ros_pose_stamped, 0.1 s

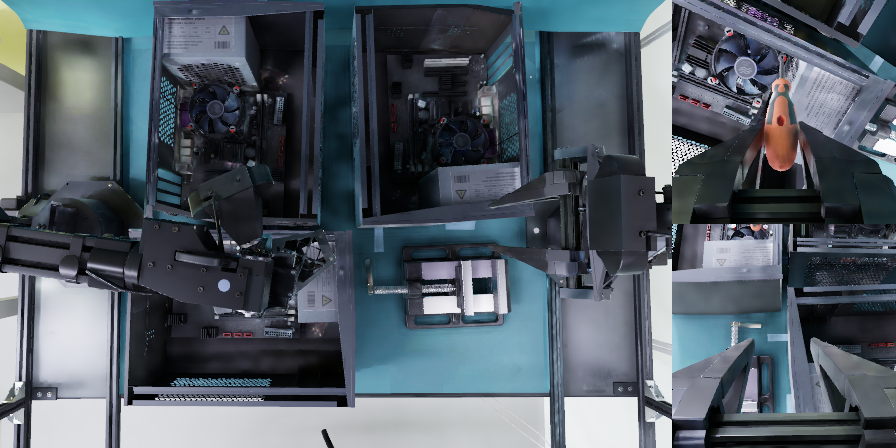R -1 -186 357, 0 71 -70, 100 0 -1, 42. L -51 81 250, 3 0 -100, 40 -92 1, 22. Camera -19 14 830, 5 -2 -100, -1 -100 2
right_pose: {position: {x: -0.0009, y: -0.1857, z: 0.3573}, orientation: {x: -0.653, y: -0.651, z: -0.272, w: 0.275}}
right_gripper: {position: 0.0418}
left_pose: {position: {x: -0.0513, y: 0.0813, z: 0.2496}, orientation: {x: 0.979, y: 0.202, z: 0.014, w: 0.003}}
left_gripper: {position: 0.0218}

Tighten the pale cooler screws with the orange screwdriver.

right_pose: {position: {x: -0.0007, y: -0.1858, z: 0.3573}, orientation: {x: -0.653, y: -0.652, z: -0.271, w: 0.275}}
right_gripper: {position: 0.0422}
left_pose: {position: {x: -0.0513, y: 0.0813, z: 0.2468}, orientation: {x: 0.979, y: 0.202, z: 0.013, w: 0.003}}
left_gripper: {position: 0.0000}
